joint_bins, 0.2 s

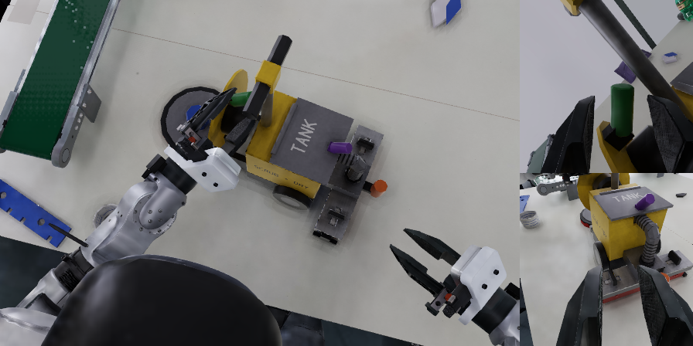R joints 18 -53 -18 -9 44 0 67, 206 -189 167, 48 83 -27, 86 -51 -3, 23. L joints -8 24 -23 -21 22 5 0, 324 45 192, 89 -45 8, -29 -68 -67, 38. Camera 83 -36 761, 27 7 -96, 24 -97 0

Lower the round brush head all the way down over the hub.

128 128 128 128 128 128 128 75 123 126 127 133 127 129 128 113
